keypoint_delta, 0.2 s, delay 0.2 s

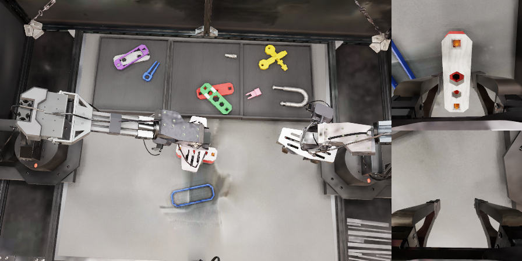R 287 959 163, 0 100 -1, 93 0 -36, 49. L 5 989 175, 1 100 1, 18 -1 98, 38. Camera 1061, 0 97 23, 100 0 0

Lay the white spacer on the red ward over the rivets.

R500500500496500502504500499 L498516500490499465503499539
